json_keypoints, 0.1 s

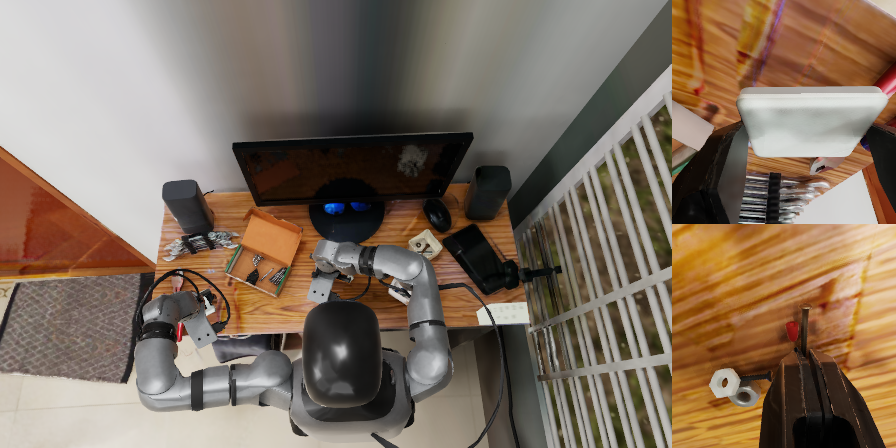R 263 31 14, -1 -1 -100, 38 92 -1, 3. L 193 343 61, 21 9 -97, -42 91 -1, 64. Camera -45 11 1092, 39 0 -92, -4 -100 -2
{"right": {"points": [263.3, 31.2, 133.7, 258.3, 20.2, 13.8, 266.9, 41.1, 13.6]}, "left": {"points": [167.0, 332.2, 177.9, 175.0, 381.3, 61.0, 210.2, 305.4, 61.5]}}

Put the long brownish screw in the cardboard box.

{"right": {"points": [262.6, 31.2, 145.6, 257.8, 21.8, 25.7, 265.5, 40.2, 25.6]}, "left": {"points": [167.0, 332.2, 177.9, 183.6, 362.9, 61.1, 201.8, 323.6, 61.4]}}
